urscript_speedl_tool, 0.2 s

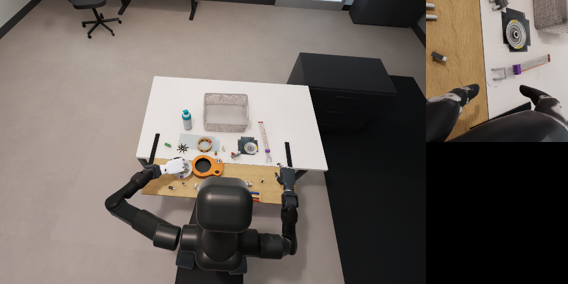R 394 1110 485, -27 72 64, 12 -63 76, 46, tips -17 88 169, -16 155 178, -33 104 137, -39 104 115, -53 104 115. L -173 1170 526, 12 94 33, 99 -12 -4, 21, tips 42 109 147, 41 159 145, 50 116 106, 63 116 91, 86 113 82. Camera 1286, 2 86 52, 100 -2 0

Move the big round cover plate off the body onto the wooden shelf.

speedl(in_tool([0.000, 0.000, 0.000, 0.00, 0.00, 0.00]), a=5) # right
rq_move(59) # right
set_thumb([0.000, 0.000, 0.000]) # right
set_index([0.000, 0.000, 0.000]) # right
set_middle([0.000, 0.000, 0.000]) # right
set_ring([0.000, 0.000, 0.000]) # right
set_little([0.000, 0.000, 0.000]) # right
speedl(in_tool([-0.051, -0.105, 0.062, -0.13, -0.17, 0.20]), a=5) # left
rq_move(239) # left
set_thumb([0.000, 0.000, 0.000]) # left
set_index([0.000, 0.000, 0.000]) # left
set_middle([0.000, 0.000, 0.000]) # left
set_ring([0.000, 0.000, 0.000]) # left
set_little([0.000, 0.000, 0.000]) # left
